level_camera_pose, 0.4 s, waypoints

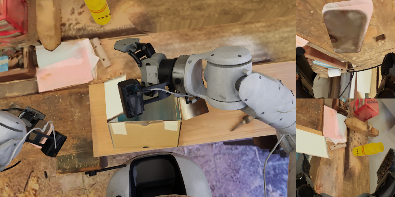R -64 513 178, -87 45 22, -14 -63 76, 120. L -379 717 50, -25 96 13, -46 0 -89, 114. Camera 801, 0 98 20, 100 0 0
R484628295413545522486437576120 L405679262475596513454500411114

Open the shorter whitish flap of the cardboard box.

R486638295413545522487436576120 L405679262475596513454500411113
